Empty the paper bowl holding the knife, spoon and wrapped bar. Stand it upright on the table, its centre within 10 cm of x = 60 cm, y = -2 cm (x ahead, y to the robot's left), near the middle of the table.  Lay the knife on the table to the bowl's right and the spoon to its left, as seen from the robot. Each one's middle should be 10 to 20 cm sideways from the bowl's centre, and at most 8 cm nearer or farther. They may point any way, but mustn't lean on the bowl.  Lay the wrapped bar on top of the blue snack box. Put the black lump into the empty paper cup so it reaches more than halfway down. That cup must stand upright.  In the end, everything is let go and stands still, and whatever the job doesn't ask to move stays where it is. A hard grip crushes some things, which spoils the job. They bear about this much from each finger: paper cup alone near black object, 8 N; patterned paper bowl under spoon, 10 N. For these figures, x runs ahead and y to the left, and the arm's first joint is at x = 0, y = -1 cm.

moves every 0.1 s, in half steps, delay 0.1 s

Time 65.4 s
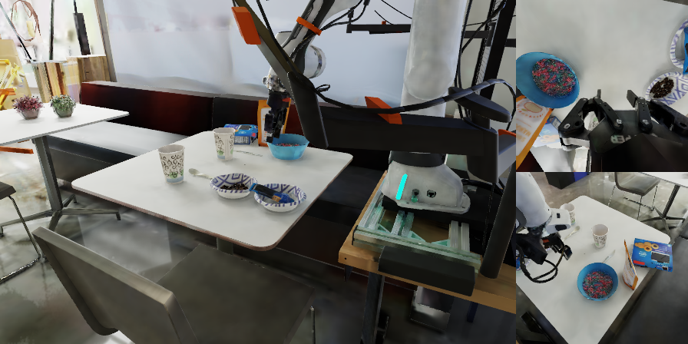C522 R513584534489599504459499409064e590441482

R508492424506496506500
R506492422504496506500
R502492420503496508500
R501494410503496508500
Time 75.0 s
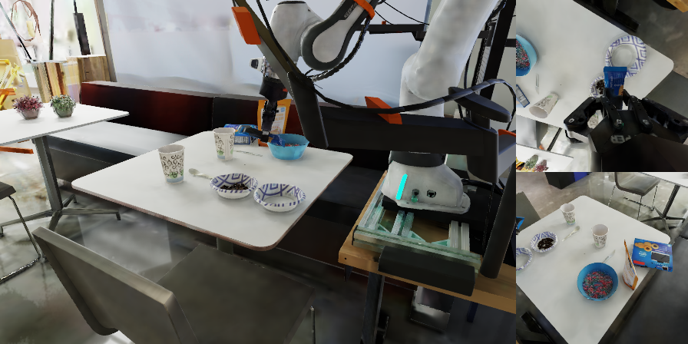C522 R504566484483598510490508401040e613439465

R466496572502484494490
R460502577503484492490
R455502589505482492490
R462504577502486494490
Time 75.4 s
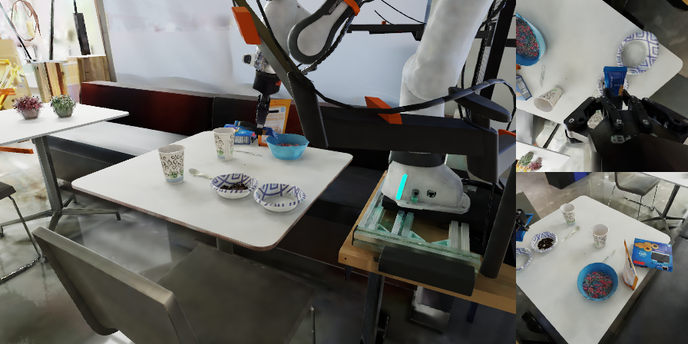C522 R500564494484598510496509401040e608438468

R460504581502486494490
R457504583502484494490
R453502591504482494490
R460502577502484494490
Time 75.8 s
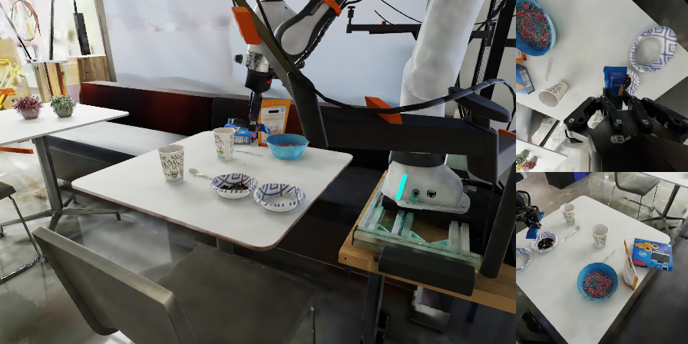C522 R494564505485598511502511401040e601439472

R460502579502484494490
R457502583504484494490
R453500591504482494490
R462500577502484494490
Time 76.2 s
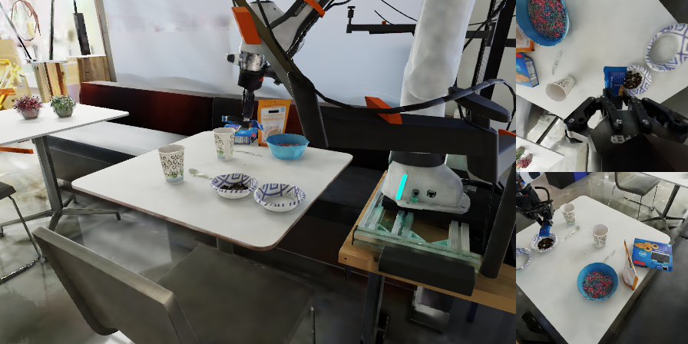C522 R489564515486598512508513401040e593440475

R460502579502484494490
R457502583502484494490
R453500591504482494490
R460500577502486494490
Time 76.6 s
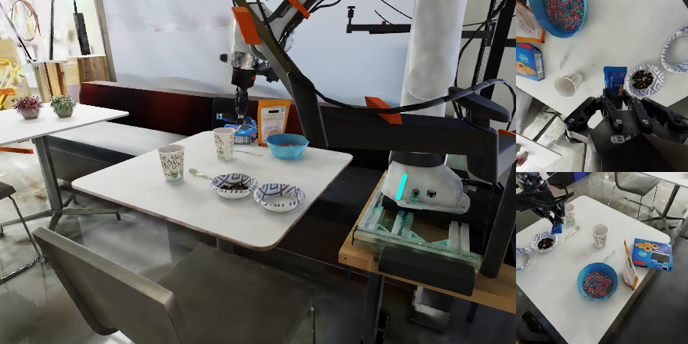C522 R483564526487598513514515402040e587442479

R460502579502484494490
R455502583502484494490
R453500591504482496490
R460500577502484496490
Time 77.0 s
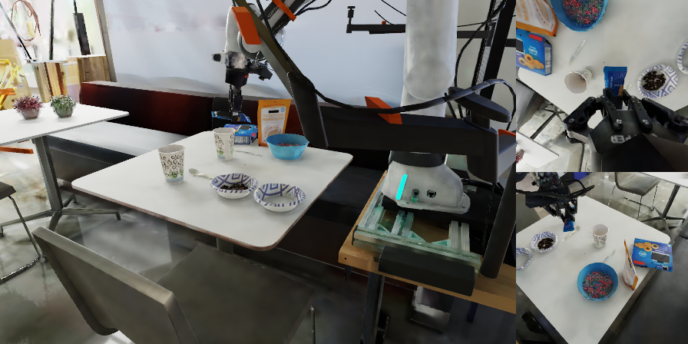C522 R478565537488598514520516403040e580444484

R460500579502484496490
R455500583502484494490
R451498590502482494490
R458500577502484496490
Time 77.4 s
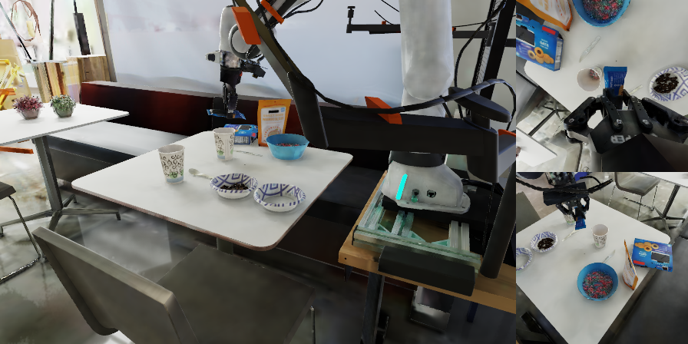C522 R472565548489598516526518405040e574448488

R460502581502484496490
R463502585502484496490
R460500595502482496490
R468498582502484496490
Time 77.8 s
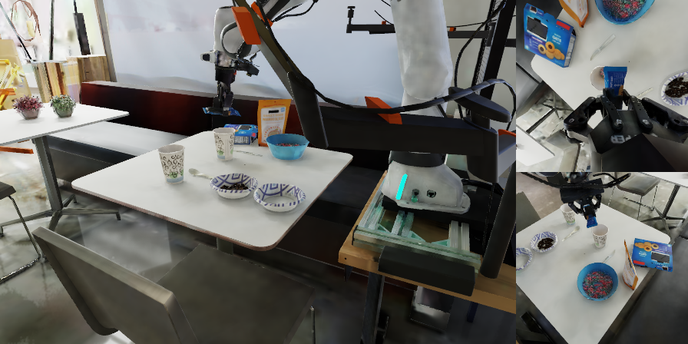C522 R468565559490598517532519407040e568452493

R471498586502484496490
R473500588500482496490
R474498598502482496490
R478498583500484498490
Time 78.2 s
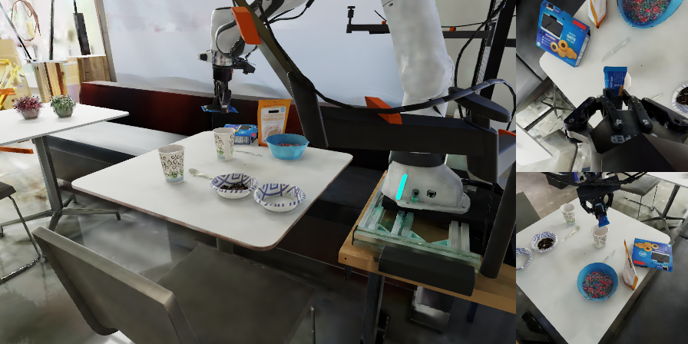C522 R465565571491598519538521410040e563457498

R481500587500484498490
R485500589500484498490
R486498597500482498490
R488498581500484498490
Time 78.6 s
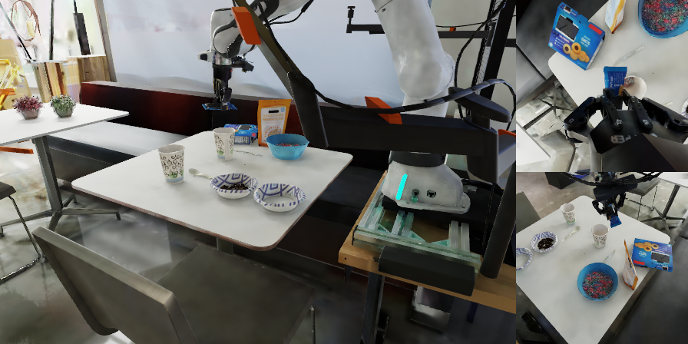C522 R464565583492598520544522413040e560462503

R493498584500484498490
R497498586500482498490
R503496594500482498490
R502496578500484500490
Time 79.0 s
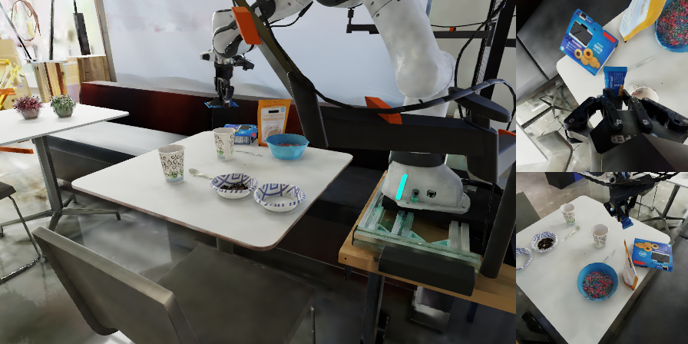C522 R465565595493597521549522416040e558467508

R506498581500484500490
R508498583500482500490
R513498591500480500490
R508498577500484500490
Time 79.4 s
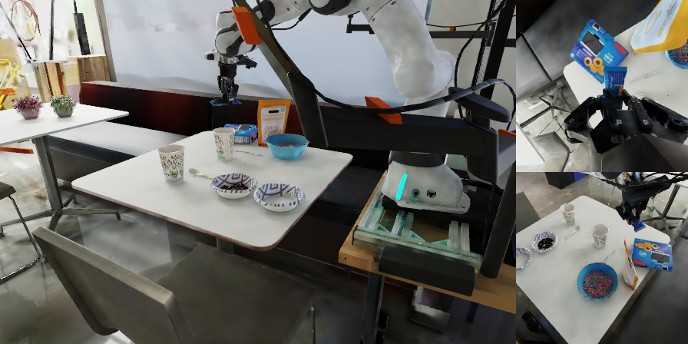C522 R468565607494597523555523419040e558472513

R510506577500484502490
R508514579500482500490
R511518587500480500490
R506516573498484502490
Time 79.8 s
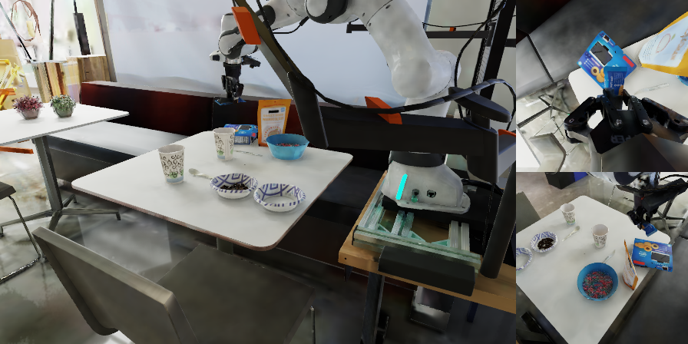C522 R472566618494597525560523423040e558477519

R503534566498484502490
R501550560500482502490
R499564560500480502490
R496552550500482502490
